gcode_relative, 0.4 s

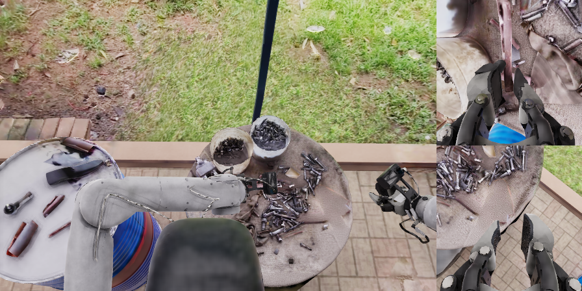R 399 -492 192, 54 45 -71, 64 -77 0, 27. L 445 -111 93, 41 -30 -86, -91 -10 -40, 9. Camera 64 -34 1136, 46 2 -89, 2 -100 -1

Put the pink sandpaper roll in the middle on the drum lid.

T1 G91 G1 X0.0 Y0.0 Z0.0 A0.0 B0.0 C0.0 S27.6
T2 G91 G1 X-21.0 Y103.7 Z20.8 A-1.4 B-5.0 C8.8 S4.7
